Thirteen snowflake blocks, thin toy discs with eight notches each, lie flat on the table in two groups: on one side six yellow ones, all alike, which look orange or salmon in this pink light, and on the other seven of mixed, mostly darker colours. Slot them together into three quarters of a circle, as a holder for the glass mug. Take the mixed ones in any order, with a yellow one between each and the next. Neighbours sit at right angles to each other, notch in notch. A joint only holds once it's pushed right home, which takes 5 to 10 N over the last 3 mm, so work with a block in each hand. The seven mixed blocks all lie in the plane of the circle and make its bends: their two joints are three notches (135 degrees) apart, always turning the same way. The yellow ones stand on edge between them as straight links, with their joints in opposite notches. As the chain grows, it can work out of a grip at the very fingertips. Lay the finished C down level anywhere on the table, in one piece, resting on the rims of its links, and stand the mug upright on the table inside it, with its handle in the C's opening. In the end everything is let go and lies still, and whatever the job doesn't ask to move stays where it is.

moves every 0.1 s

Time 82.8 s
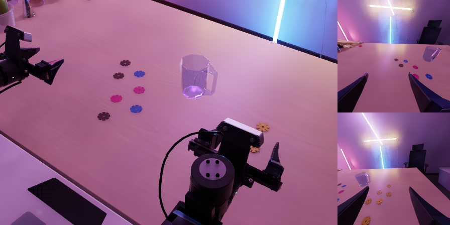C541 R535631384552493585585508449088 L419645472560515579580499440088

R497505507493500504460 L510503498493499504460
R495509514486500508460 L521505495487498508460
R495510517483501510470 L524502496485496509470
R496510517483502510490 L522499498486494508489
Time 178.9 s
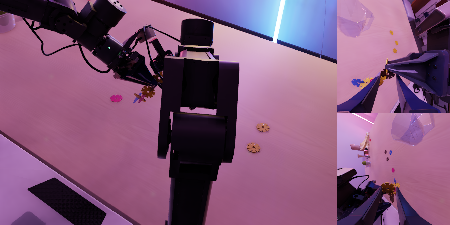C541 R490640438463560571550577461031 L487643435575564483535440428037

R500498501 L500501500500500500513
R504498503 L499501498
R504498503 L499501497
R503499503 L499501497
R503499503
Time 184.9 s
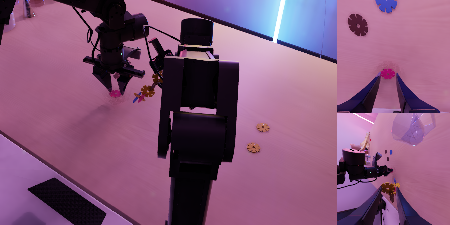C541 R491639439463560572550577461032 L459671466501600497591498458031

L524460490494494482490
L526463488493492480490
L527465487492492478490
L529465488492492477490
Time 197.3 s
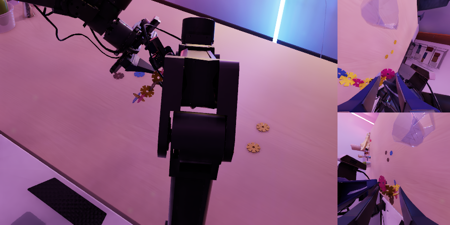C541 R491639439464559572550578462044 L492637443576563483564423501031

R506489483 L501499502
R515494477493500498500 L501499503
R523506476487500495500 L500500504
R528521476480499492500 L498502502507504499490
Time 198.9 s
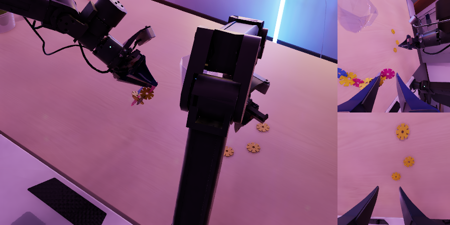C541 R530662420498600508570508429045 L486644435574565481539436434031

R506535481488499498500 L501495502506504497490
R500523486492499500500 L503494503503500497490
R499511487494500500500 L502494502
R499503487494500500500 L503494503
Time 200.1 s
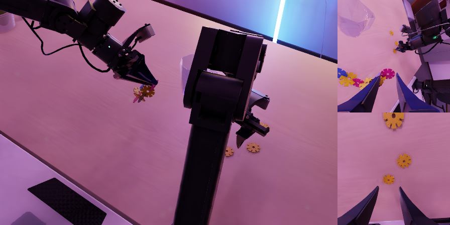C541 R531669416499600500571501430045 L486643436575563482536438430031

hold
R499509500
R499519501
R499518502
R500514503
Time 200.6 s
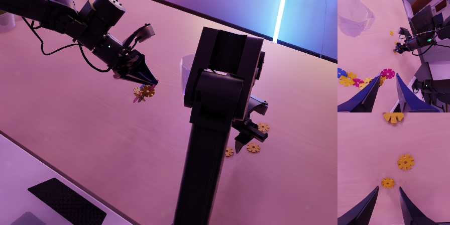C541 R531674416499600500571501430045 L486643436575563482536438430031

R500510502
R500510501
R500511501
R500511501
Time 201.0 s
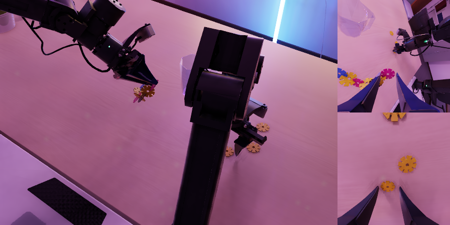C541 R531676416499600500571501430045 L486643436575563482536438431031

R500508501
R500505500
R500504501
R500504501
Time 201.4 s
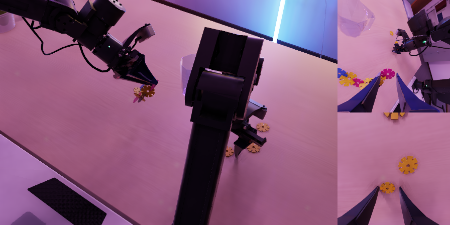C541 R531677416499600500571501430045 L486643436575563482536438430031

R500504501500500500460
R500504501500500500460
R499503500499500501468
R499503500499500501469
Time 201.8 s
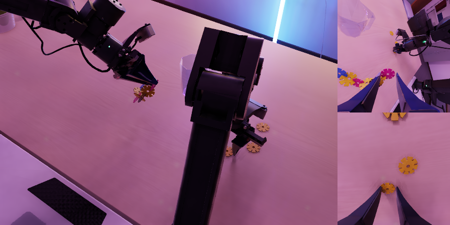C541 R531677416499600500571501430031 L486643436575563482536438431031

R499503500500500501469
R500503500500500500469
R499490500
R499478501
R492467505505500503490
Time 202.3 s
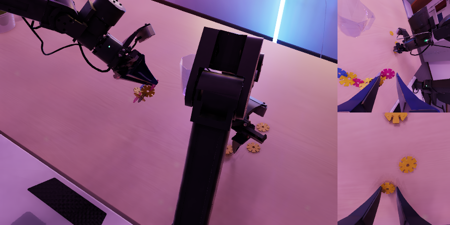C541 R531674417499600500571501430031 L486643436575563482536438430031

R486461509511501506490
R479462514516502509490
R477466517519502511490
R475468519520502511490
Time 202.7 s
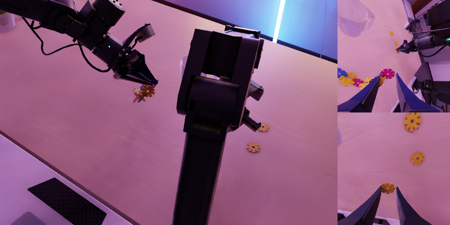C541 R524662421489598519569521431031 L486643436575563482536438431031

R475468520520502511490
R475468521521502511490
R475468520521502511490
R475467521521502511490
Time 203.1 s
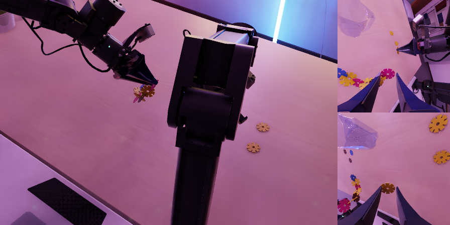C541 R515652427478588542563546438031 L486643436575563482536438431031

R475465521521501511490
R476465521521501511490
R476464521520502510490
R475464521517501509490
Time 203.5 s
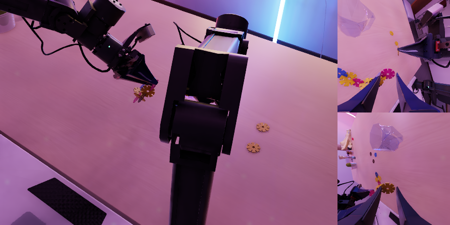C541 R506642434469573561555566449031 L486643436575563482536438431031

R476464521514501507490
R477471519512501506490
R480476517510501505490
R486482513508501503490
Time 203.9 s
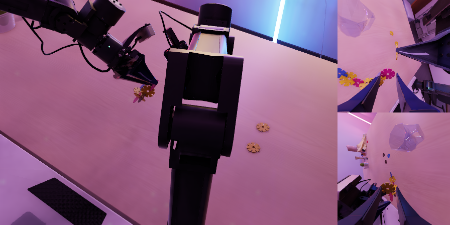C541 R498635440465564569551575457031 L486643436575563482536438431031

R490492509505501502490
R492499507503501501490
R493502506
R494502505
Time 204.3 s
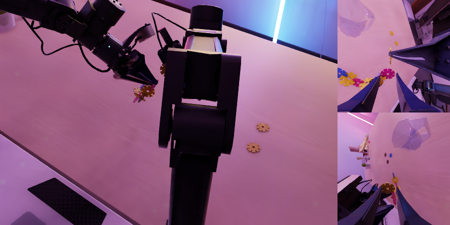C541 R495636442465562570549576458031 L486643436575563482536438431031

R497498504
R497497502
R496498499
R495499498
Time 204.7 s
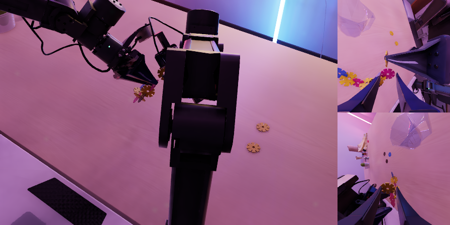C541 R493639442465563570549576457031 L486643436575563482536438431031

R496496498503500500490
R498493500504500500490
R499492502503500500490
R499492502
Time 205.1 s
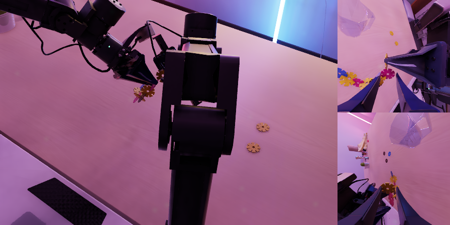C541 R493639441465562570550576458032 L486643436575563482536438431031

R499492502
R499492502
R499492502
R500493502
R500495501
R500497500
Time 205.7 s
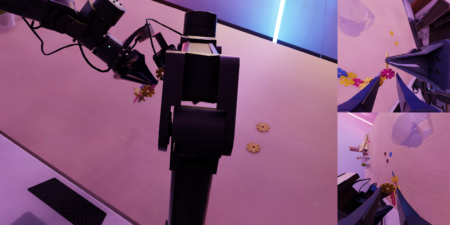C541 R493638441465561571550576458032 L486643436575563482536438431031

R500498500
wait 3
R500501500
R499502499500499500490
R498503498
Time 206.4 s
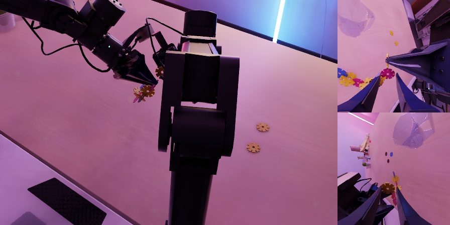C541 R492637441464560571549577459032 L486643436575563482536438431031

R498504496
R498504496
R497504496
R496504496
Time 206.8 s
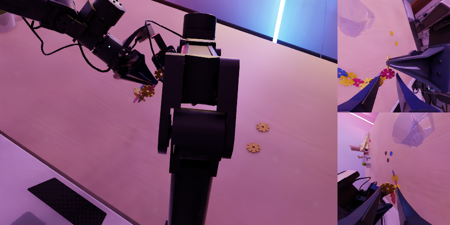C541 R492638440464560571550577460032 L486643436575563482536438431031

R496504496
R497503497
R498502499
R498502499
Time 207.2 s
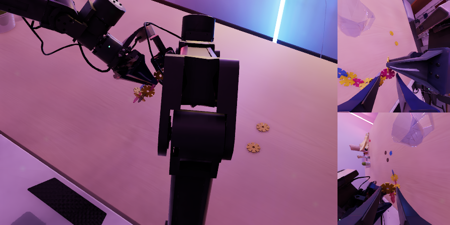C541 R491639440464560571550577460032 L486643436575563482536438431031

R498502499
R498502499
R499502499
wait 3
R497504496498499501490 L503497503
R494507493497499501490 L505493506501500498490
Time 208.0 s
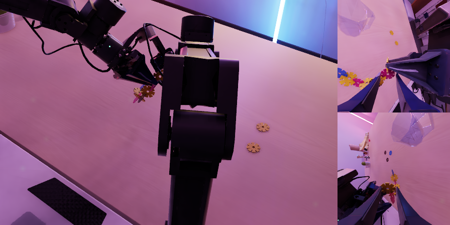C541 R491639439465561571550577459032 L486643435575564481536438431031

R492510491496498501490 L507489508502499496490
R490513489494497502490 L509485511504498494490
R491513490494496502490 L509486511504498494490
R491512490494496502490 L509486510504498494490
